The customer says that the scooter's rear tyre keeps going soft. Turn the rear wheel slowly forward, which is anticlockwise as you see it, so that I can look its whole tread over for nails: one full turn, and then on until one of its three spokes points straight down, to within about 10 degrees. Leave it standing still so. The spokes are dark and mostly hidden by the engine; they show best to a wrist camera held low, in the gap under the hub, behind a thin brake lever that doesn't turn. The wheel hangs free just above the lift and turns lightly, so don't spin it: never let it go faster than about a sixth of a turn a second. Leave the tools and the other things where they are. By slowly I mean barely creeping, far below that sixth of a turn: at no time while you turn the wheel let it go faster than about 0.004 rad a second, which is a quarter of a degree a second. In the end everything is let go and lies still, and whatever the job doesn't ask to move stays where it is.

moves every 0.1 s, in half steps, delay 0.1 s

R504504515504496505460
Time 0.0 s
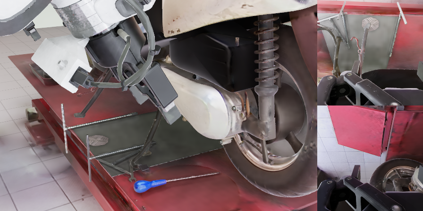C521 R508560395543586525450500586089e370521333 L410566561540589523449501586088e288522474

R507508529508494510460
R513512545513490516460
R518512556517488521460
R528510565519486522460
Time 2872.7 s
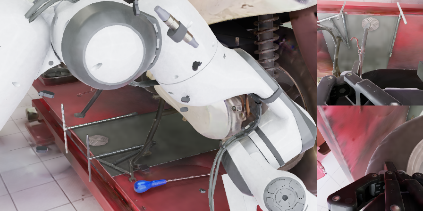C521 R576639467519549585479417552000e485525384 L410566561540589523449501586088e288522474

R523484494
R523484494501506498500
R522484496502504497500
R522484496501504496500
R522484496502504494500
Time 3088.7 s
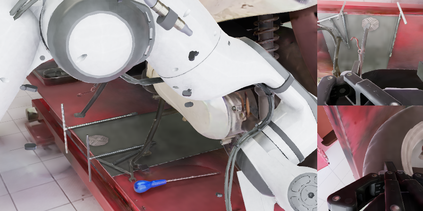C521 R581631457518549585480417552000e484522380 L410566561540589523449501586088e288522474

R523480494501506496500
R523482494502508497500
R523482494501506496500
R523480494502506494500
R523480494501506496500
R523480494502508497500
R523480494501506496500
R523480494502506494500
R523480494502506494500
R523480494502506497500
R523480494502506494500
R523480494502506494500
R523482494502506494500
R523480494502506497500
R523480494502506494500
R523480494502506494500
R523482494501506496500
R523480494502506497500
R523482494501506496500
R523482494502506494500
R523482494501506496500
R523480494502506497500
R523480494501506496500
R523480494502506494500
R523482494501506496500
R523482494502506497500
R523482494501506496500
R523482494502506494500
R523482494501506496500
R523482494502506497500
R523482494501506496500
R523480494502506494500
R523482494501506496500
R523482494502506497500
R523480494501506496500
R523480494502506494500
R523482494501506496500
R523482494502508497500
R523482494501506496500
R523480494502506494500
R523480494502506494500
R523480494502506494500
R523480494502506494500
R523480494502506494500
R523480494502506494500
R523480494502506494500
R523480494502506494500
R523480494502506494500
R523480494502506494500
R523480494502506494500
R523480494502506494500
R523480494502506494500
R523480494502506494500
R523480494501506496500
R523480494502506497500
R523480494501506496500
R523480494502506494500
R522482496501506496500
R522482496502508497500
R522482496501506496500
R523482494502506494500
R523482494501506496500
R523482494502508497500
R523482494501506496500
R523480494502506494500
R523480494501506496500
R523480494502508497500
R523480494501506496500
R523480494502506494500
R523480494501506496500
R523480494502506497500
R523480494501506496500
R523482494502506494500
R522482496501506496500
R522482496502508497500
R522482496501506496500
R523482494502506494500
R523482494501506496500
R523482494502506497500
R523482494501506496500
R523482494502506494500
R523482494501506496500
R523480494502506497500
R523480494501506496500
R523480494502506494500
R523482494501506496500
R522482496502508497500
R522482496501506496500
R522482496502506494500
R523482494501506496500
R523482494502508497500
R523482494501506496500
R523480494502506494500
R523480494501506496500
R523480494502506497500
R523480494501506496500
R523480494502506494500
R522482496501506496500
R522482496502508497500
R522482496501506496500
R522482496502506494500
R522482496502506494500
R522482496502506494500
R522482496502506494500
R522482496502506494500
R522482496502506494500
R522482496502506494500
R522482496502506494500
R522482496502506494500
R522482496502506494500
R522482496502506494500
R522482496502506494500
R522482496502506494500
R522482496502506494500
R522482496501506496500
R522482496502508497500
R523482494501506496500
R523480494502506494500
R523480494501506496500
R523480494502508497500
R523480494501506496500
R523480494502506494500
R523480494502506494500
R523482494502506497500
R523480494502506494500
R523480494502506494500
R523482494501506496500
R523482494502506497500
R523480494501506496500
R523480494502506494500
R523480494501506496500
R522482496502508497500
R523482494501506496500
R523480494502506494500
R523480494501506496500
R523480494502508497500
R523482494501506496500
R523482494502506494500
R523480494502506494500
R523480494502506497500
R523480494502506494500
R523480494502506494500
R522482496501506496500
R523480494502506497500
R523480494501506496500
R523480494502506494500
R522482496501506496500
R522482496502506497500
R522482496501506496500
R522482496502506494500
R522482496501506496500
R523480494502506497500
R523480494501506496500
R522480496502506494500
R522482496501506496500
R522482496502508497500
R522482496501506496500
R522482496502506494500
R522482496501506496500
R523482494502506497500
R523482494501506496500
R523480494502506494500
R522482496502506494500
R522482496502506494500
R522482496502506494500
R522480496502506494500
R522482496502506494500
R522482496502506494500
R522482496502506494500
R522482496502506494500
R522482496502506494500
R522482496502506494500
R522482496502506494500
R522482496502506494500
R522482496502506494500
R522482496501506496500
R522482496502506497500
R523480494501506496500
R523480494502506494500
R523480494501506496500
R522480496502508497500
R523480494501506496500
R523480494502506494500
R523480494501506496500
R522480496502506497500
R523480494501506496500
R523480494502506494500
R523480494501506496500
R522482496502508497500
R522480496501506496500
R523480494502506494500
R523480494501506496500
R522480496502506497500
R523480494501506496500
R523480494502506494500
R522480496501506496500
R522482496502508497500
R522482496501506496500
R522482496502506494500
R522480496501506496500
R523480494502508497500
R523480494501506496500
R523480494502506494500
R523480494502506494500
R523480494502506497500
R523480494502506494500
R523480494502506494500
R522482496501506496500
R522480496502506497500
R522480496502506494500
R522480496502506494500
R523480494502506494500
R523480494502506497500
R523480494502506494500
R523480494502506494500
R522482496501506496500
R523480494502506497500
R523480494501506496500
R522480496500506493500
R522482496501506496500
R522482496502506497500
R522482496501506496500
R522482496500506493500
R522482496500506493500
R522482496500506493500
R522482496500506493500
R522482496500506493500
R522482496500506493500
R522482496500506493500
R522482496500506493500
R522482496500506493500
R522482496500506493500
R522482496500506493500
R522482496500506493500
R522482496500506493500
R522482496500506493500
R522482496501506496500
R522482496502506497500
R522482496501506496500
R522480496500506493500
R522482496501506496500
R522482496502506497500
R523480494501506496500
R523480494500506493500
R523480494501506496500
R522482496502508497500
R522482496501506496500
R522480496502506494500
R522480496501506496500
R522482496502508497500
R522480496501506496500
R523480494502506494500
R523480494501506496500
R523480494502508497500
R523480494501506496500
R522480496502506494500
R523480494501506496500
R523480494502506497500
R522480496501506496500
R522480496502506494500
R522482496501506496500
R522482496502506497500
R522482496501506496500
R522482496502506494500
R522482496501506496500
R522480496502506497500
R522480496501506496500
R522480496502506494500
R523480494501506496500
R523480494502506497500
R523480494501506496500
R522482496502506494500
R522482496501506496500
R522482496502508497500
R522482496501506496500
R522482496502506494500
R522482496501506496500
R522482496502508497500
R522482496501506496500
R522482496502506494500
R522480496501506496500
R522480496502506497500
R522480496501506496500
R522480496502506494500
R522480496502506494500
R522480496502506494500
R522480496502506494500
R522482496502506494500
R522480496502506494500
R522480496502506494500
R522480496502506494500
R522480496502506494500
R522480496502506494500
R522480496502506494500
R522482496502506494500
R522480496502506494500
R522480496502506494500
R522480496501506496500
R522480496502506497500
R522480496501506496500
R523480494502506494500
R523480494502506494500
R522480496502506497500
R523480494502506494500
R523480494502506494500
R523480494502506494500
R523480494502506497500
R523480494502506494500
R523480494500506493500
R523480494501506496500
R522480496502506497500
R523480494501506496500
R522480496500506493500
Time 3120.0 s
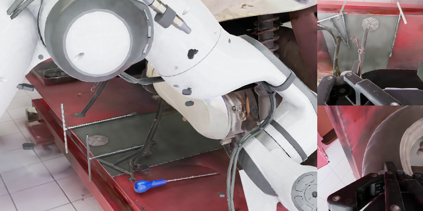C521 R582630456518549585480417552000e483521379 L410566561540589523449501586088e288522474

R522482496501506496500
R522482496502506497500
R522482496501506496500
R522480496500506493500
R522480496501506496500
R522482496502506497500
R522480496501506496500
R522480496502506494500
R522480496501506496500
R523480494502508497500
R523480494501506496500
R523480494500506493500
R523480494502506494500
R522480496502506497500
R522480496501506496500
R522480496502506494500
R522480496502506494500
R523480494502506497500
R523480494501506496500
R523480494500506493500
R522482496501506496500
R522482496502508497500
R522482496501506496500
R522482496502506494500
R522482496501506496500
R522482496502508497500
R522482496501506496500
R522482496502506494500
R522480496501506496500
R522480496502506497500
R522480496501506496500
R522480496502506494500
R522480496502506494500
R522480496502506494500
R522480496502506494500
R522480496502506494500
R522480496502506494500
R522480496502506494500
R522480496502506494500
R522480496502506494500
R522480496502506494500
R522482496502506494500
R522482496502506494500
R522480496502506494500
R522480496502506494500
R522480496501506496500
R522480496502506497500
R522480496501506496500
R523480494502506494500
R523480494502506494500
R522480496502506497500
R523480494502506494500
R523480494502506494500
R523480494502506494500
R523480494502506497500
R523480494502506494500
R523480494502506494500
R522480496501506496500
R522480496502506497500
R522480496501506496500
R522480496500506493500
R522480496501506496500
R523480494502506497500
R523480494501506496500
R522480496500506493500
R522482496501506496500
R522482496502508497500
R522482496501506496500
R522482496500506493500
R522482496501506496500
R522482496502506497500
R522482496501506496500
R522480496500506493500
R522480496501506496500
R523480494502506497500
R522480496501506496500
R522480496500506493500
R522482496501506496500
R522482496502508497500
R522482496501506496500
R522480496500506493500
R522480496501506496500
R522482496502506497500
R522480496501506496500
R522480496500506493500
R522480496501506496500
R522480496502508497500
R522480496501506496500
R523480494500506493500
R523480494502506494500
R522480496502506497500
R522480496502506494500
R522480496500506493500
R522480496500506493500
R522480496500506493500
R522480496500506493500
R522480496500506493500
R522480496500506493500
R522480496500506493500
R522480496500506493500
R522480496500506493500
R522480496500506493500
R522480496500506493500
R522480496500506493500
R522480496500506493500
R522480496500506493500
R522480496501506496500
R522480496502506497500
R522480496501506496500
R522480496500506493500
R522480496502506494500
R522480496502506497500
R523480494502506494500
R523480494500506493500
R523480494502506494500
R523480494502506497500
R523480494502506494500
R523480494500506493500
R522480496501506496500
R522480496502506497500
R522480496501506496500
R522480496500506493500
R522480496501506496500
R522480496502506497500
R522480496501506496500
R522480496500506493500
R522480496501506496500
R522480496502506497500
R522480496501506496500
R522480496500506493500
R522480496502506494500
R523480494502506497500
R523480494501506496500
R522480496500506493500
R522480496501506496500
R522482496502508497500
R522482496501506496500
R522480496500506493500
R522482496501506496500
R522482496502506497500
R522480496501506496500
R522480496500506493500
R522480496501506496500
R522480496502506497500
R522480496501506496500
R522480496500506493500
R522480496501506496500
R522480496502506497500
R522480496501506496500
R522480496500506493500
R522480496501506496500
R522480496502506497500
R522480496501506496500
R522480496500506493500
R522480496500506493500
R522480496500506493500
R522480496500506493500
R522480496500506493500
R522480496500506493500
R522480496500506493500
R522480496500506493500
R522480496500506493500
R522480496500506493500
R522480496500506493500
R522480496500506493500
R522480496500506493500
R522480496500506493500
R522480496501506496500
R522480496502506497500
R522480496501506496500
R522480496500506493500
R522480496502506494500
R522480496502506497500
R522480496502506494500
R522480496500506493500
R522480496502506494500
R522480496502506497500
R522480496502506494500
R523480494500506493500
R523480494502506494500
R523480494502506497500
R523480494502506494500
R522480496500506493500
R522480496501506496500
R522480496502506497500
R522480496501506496500
R522480496500506493500
R522480496501506496500
R522480496502506497500
R522480496501506496500
R522480496500506493500
R522480496501506496500
R522480496502506497500
R522480496501506496500
R522480496500506493500
R522480496502506494500
R522480496502506497500
R522480496501506496500
R522480496500506493500
R522480496502506494500
R522480496502506497500
R522480496502506494500
R523480494500506493500
R522480496502506494500
R522480496502506497500
R523480494502506494500
R523480494500506493500
R523480494502506494500
R523480494502506497500
R523480494501506496500
R522480496500506493500
R522480496501506496500
R522482496502508497500
R522480496501506496500
R522480496500506493500
R522480496500506493500
R522480496500506493500
R522480496500506493500
R522480496500506493500
R522480496500506493500
R522480496500506493500
R522480496500506493500
R522480496500506493500
R522480496500506493500
R522480496500506493500
R522480496500506493500
R522480496500506493500
R522480496500506493500
R522480496501506496500
R522480496502508497500
R522480496501506496500
R522480496500506493500
R522480496502506494500
R522480496502506497500
R522480496501506496500
R522480496500506493500
R522480496502506494500
R522480496502506497500
R522480496502506494500
R522480496500506493500
R522480496502506494500
R522480496502506497500
R522480496502506494500
R522480496500506493500
R522480496502506494500
R522480496502506497500
R522480496502506494500
R522480496500506493500
R522480496502506494500
R523480494502506497500
R523480494502506494500
R522480496500506493500
R522480496501506496500
R522480496501506496500
R522480496501506496500
R522480496500506493500
R522480496501506496500
R522480496502508497500
R522480496501506496500
R522480496500506493500
R522480496501506496500
R522480496502506497500
R522480496501506496500
R522480496500506493500
R522480496501506496500
R522480496502506497500
R522480496501506496500
R522480496500506493500
R522480496501506496500
R522480496502506497500
R522480496501506496500
R522480496500506493500
R522480496502506494500
R522480496502506497500
R522480496501506496500
R522480496500506493500
R522480496500506493500
R522480496500506493500
R522480496500506493500
R522480496500506493500
R522480496500506493500
R522480496500506493500
R522480496500506493500
R522480496500506493500
R522480496500506493500
R522480496500506493500
R522480496500506493500
R522480496500506493500
R522480496500506493500
R522480496501506496500
R522480496502508497500
R522480496501506496500
R522480496500506493500
R522480496502506494500
R522480496502506497500
R522480496502506494500
R522480496500506493500
R522480496502506494500
R522480496502506497500
R522480496502506494500
R522480496500506493500
R522480496502506494500
R522480496502506497500
R522480496502506494500
R522480496500506493500
R522480496502506494500
R522480496502506497500
R522480496502506494500
R522480496500506493500
R522480496502506494500
R523480494502506497500
R523480494502506494500
R522480496500506493500
R522480496502506494500
R522480496501506496500
R522480496502506494500
R522480496500506493500
R522480496502506494500
R522480496502506497500
R522480496502506494500
R522480496500506493500
R522480496502506494500
R522480496501506496500
R522480496502506494500
R523480494500506493500
R523480494502506494500
R523480494502506497500
R523480494502506494500
R523480494500506493500
R522480496501506496500
R522480496501506496500
R522480496501506496500
R522480496500506493500
R522480496501506496500
R522480496502508497500
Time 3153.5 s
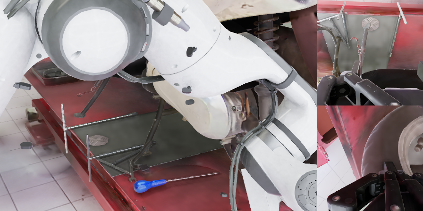C521 R583628455518549585480417552000e483521378 L410566561540589523449501586088e288522474

R522480496501506496500
R522480496500506493500
R522480496500506493500
R522480496500506493500
R522480496500506493500
R522480496500506493500
R522480496500506493500
R522480496500506493500
R522480496500506493500
R522480496500506493500
R522480496500506493500
R522480496500506493500
R522480496500506493500
R522480496500506493500
R522480496500506493500
R522480496501506496500
R522480496502506497500
R522480496501506496500
R522480496500506493500
R522480496501506496500
R522480496502508497500
R522480496501506496500
R522480496500506493500
R522480496501506496500
R522480496502506497500
R522480496501506496500
R522480496500506493500
R522480496501506496500
R522480496502506497500
R522480496501506496500
R522480496500506493500
R522480496502506494500
R522480496502506497500
R522480496501506496500
R522480496500506493500
R522480496502506494500
R522480496502506497500
R522480496501506496500
R522480496500506493500
R522480496502506494500
R522482496502508497500
R522480496501506496500
R522480496500506493500
R522480496502506494500
R522480496502508497500
R522480496502506494500
R522480496500506493500
R522480496502506494500
R522480496502506497500
R522480496502506494500
R522480496500506493500
R522480496502506494500
R522480496502506497500
R522480496502506494500
R522480496500506493500
R522480496502506494500
R522480496502506497500
R522480496502506494500
R522480496500506493500
R522480496502506494500
R522480496502506497500
R522480496502506494500
R522480496500506493500
R522480496500506493500
R522480496500506493500
R522480496500506493500
R522480496500506493500
R522480496500506493500
R522480496500506493500
R522480496500506493500
R522480496500506493500
R522480496500506493500
R522480496500506493500
R522480496500506493500
R522480496500506493500
R522480496500506493500
R522480496502506494500
R522480496502506497500
R522480496502506494500
R522480496500506493500
R522480496502506494500
R522480496502506497500
R522480496502506494500
R522480496500506493500
R522480496502506494500
R522480496502506497500
R522480496502506494500
R522480496500506493500
R522480496502506494500
R522480496502506497500
R522480496502506494500
R522480496500506493500
R522480496502506494500
R523480494501506496500
R523480494502506494500
R522480496500506493500
R522480496502506494500
R522480496502506497500
R522480496501506496500
R522480496500506493500
R522480496502506494500
R522480496502506497500
R522480496501506496500
R522480496500506493500
R522480496502506494500
R522480496502508497500
R522480496501506496500
R522480496500506493500
R522480496502506494500
R522480496502506497500
R522480496502506494500
R522480496500506493500
R522480496502506494500
R522480496502506497500
R523480494502506494500
R523480494500506493500
R522480496502506494500
R522480496502506497500
R523480494502506494500
R522480496500506493500
R522480496502506494500
R523480494502506497500
R523480494501506496500
R522480496500506493500
R522480496500506493500
R522480496500506493500
R522480496500506493500
R522480496500506493500
R522480496500506493500
R522480496500506493500
R522480496500506493500
R522480496500506493500
R522480496500506493500
R522480496500506493500
R522480496500506493500
R522480496500506493500
R522480496500506493500
R522480496501506496500
R522480496502508497500
R522480496501506496500
R522480496500506493500
R522480496501506496500
R522480496502508497500
R522480496501506496500
R522480496500506493500
R522480496502506494500
R522480496502506497500
R522480496502506494500
R522480496500506493500
R522480496502506494500
R522480496502506497500
R522480496502506494500
R522480496500506493500
R522480496502506494500
R522480496502506497500
R522480496502506494500
R522480496500506493500
R522480496502506494500
R522480496502506497500
R522480496502506494500
R522480496500506493500
R522480496502506494500
R522480496502506497500
R522480496502506494500
R522480496500506493500
R522480496502506494500
R522480496501506496500
R522480496502506494500
R522480496500506493500
R522480496502506494500
R522480496502506497500
R522480496502506494500
R522480496500506493500
R522480496502506494500
R522480496501506496500
R522480496502506494500
R522480496500506493500
R522480496502506494500
R523480494502506497500
R523480494502506494500
R522480496500506493500
R522480496501506496500
R522480496501506496500
R522480496501506496500
R522480496500506493500
R522480496500506493500
R522480496500506493500
R522480496500506493500
R522480496500506493500
R522480496500506493500
R522480496500506493500
R522480496500506493500
R522480496500506493500
R522480496500506493500
R522480496500506493500
R522480496500506493500
R522480496500506493500
R522480496500506493500
R522480496501506496500
R522480496502508497500
R522480496501506496500
R522480496500506493500
R522480496501506496500
R522480496502508497500
R522480496501506496500
R522480496500506493500
R522480496502506494500
R522480496502506497500
R522480496502506494500
R522480496500506493500
R522480496502506494500
R522480496502506497500
R522480496502506494500
R522480496500506493500
R522480496502506494500
R522480496502506497500
R522480496502506494500
R522480496500506493500
R522480496502506494500
R522480496501506496500
R522480496502506494500
R522480496500506493500
R522480496501506496500
R522480496502506497500
R522480496502506494500
R522480496500506493500
R522480496502506494500
R522480496502506497500
R522480496501506496500
R522480496500506493500
R522480496502506494500
R522480496502506497500
R522480496501506496500
R522480496500506493500
R522480496502506494500
R522480496502508497500
R522480496501506496500
R522480496500506493500
R522480496502506494500
R522480496502506497500
R522480496502506494500
R522480496500506493500
R522480496502506494500
R522480496502506497500
R522480496502506494500
R522480496500506493500
R522480496500506493500
R522480496500506493500
R522480496500506493500
R522480496500506493500
R522480496500506493500
R522480496500506493500
R522480496500506493500
R522480496500506493500
R522480496500506493500
R522480496500506493500
R522480496500506493500
R522480496500506493500
R522480496500506493500
R522480496502506494500
R522480496502506497500
R522480496502506494500
R522480496500506493500
R522480496502506494500
R522480496502506497500
R522480496502506494500
R522480496500506493500
R522480496502506494500
R522480496502506497500
R522480496502506494500
R522480496500506493500
R522480496502506494500
R522480496501506496500
R522480496502506494500
R522480496500506493500
R522480496501506496500
R522480496502506497500
R522480496502506494500
R522480496500506493500
R522480496501506496500
R522480496502506497500
R522480496501506496500
R522480496500506493500
R522480496502506494500
R522480496502506497500
R522480496501506496500
R522480496500506493500
R522480496502506494500
R522480496502508497500
R522480496501506496500
R522480496500506493500
R522480496502506494500
R522480496502506497500
R522480496502506494500
R522480496500506493500
R522480496502506494500
R522480496502506497500
R522480496502506494500
R522480496500506493500
R522480496502506494500
R522480496502506497500
R522480496502506494500
R522480496500506493500
R522480496502506494500
R522480496502506497500
R522480496502506494500
R522480496500506493500
R522480496500506493500
R522480496500506493500
R522480496500506493500
R522480496500506493500
R522480496500506493500
R522480496500506493500
R522480496500506493500
R522480496500506493500
R522480496500506493500
R522480496500506493500
R522480496500506493500
R522480496500506493500
R522480496500506493500
R522480496502506494500
R522480496502506497500
R522480496502506494500
R522480496500506493500
R522480496502506494500
R522480496502506497500
R522480496502506494500
R522480496500506493500
R522480496502506494500
R522480496501506496500
R522480496501506496500
R522480496500506493500
R522480496501506496500
R522480496502508497500
